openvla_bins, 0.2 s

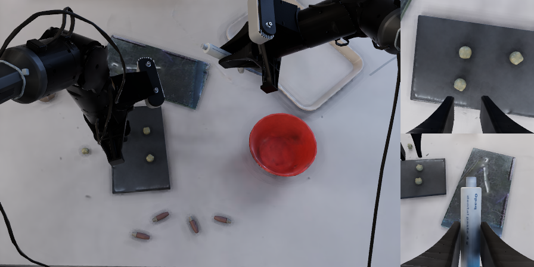R 46 -127 706, -81 20 55, 2 -93 37, 16. L -136 -7 716, 5 37 93, 25 89 -37, 24. Camera 704, 6 -40 -91

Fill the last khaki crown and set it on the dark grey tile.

128 128 128 128 128 128 0 125 130 128 134 131 101 61
